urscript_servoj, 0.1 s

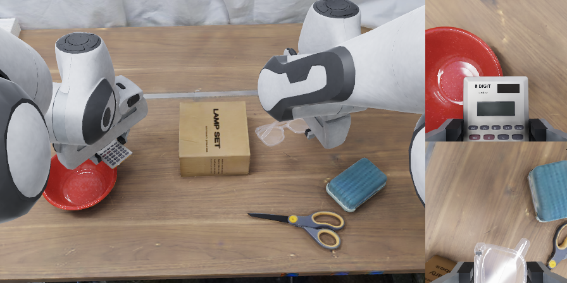R joints 13 19 -4 -123 4 141 119, 558 -164 151, -2 1 -100, -93 -37 1, 43. L joints 9 22 -10 -127 8 146 -7, 541 236 107, -4 2 -100, 70 -71 -4, 54. Camera 11 43 874, 57 -2 -82, -4 -100 0
servoj([0.2320, 0.3285, -0.0760, -2.1544, 0.0640, 2.4672, 2.0801]) # right
rq_move(113) # right
servoj([0.1544, 0.3856, -0.1727, -2.2221, 0.1477, 2.5564, -0.1274]) # left
rq_move(78) # left

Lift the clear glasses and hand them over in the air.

servoj([0.3013, 0.2420, -0.0904, -2.2374, 0.0312, 2.4795, 2.2697]) # right
rq_move(135) # right
servoj([0.2255, 0.3257, -0.1939, -2.2962, 0.1257, 2.6075, 0.0543]) # left
rq_move(101) # left
